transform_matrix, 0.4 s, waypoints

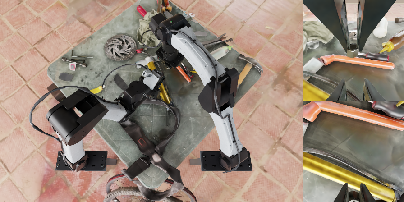R 395 -69 123, 4 -6 -100, -66 -75 2, 14. L 351 -32 100, 73 -64 -23, -66 -75 0, 21. Camera -11 6 828, 32 0 -95, 0 -100 0
right matrix: 0.749 -0.661 0.039 0.395 -0.658 -0.750 -0.065 -0.069 0.072 0.023 -0.997 0.123; gripper: 0.014
left matrix: 0.173 -0.656 0.734 0.351 -0.152 -0.755 -0.638 -0.032 0.973 -0.001 -0.230 0.100; gripper: 0.021

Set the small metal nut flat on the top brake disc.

right matrix: 0.748 -0.662 0.051 0.394 -0.659 -0.749 -0.061 -0.070 0.079 0.012 -0.997 0.128; gripper: 0.000
left matrix: 0.128 -0.655 0.745 0.353 -0.119 -0.755 -0.644 -0.037 0.985 -0.006 -0.174 0.122
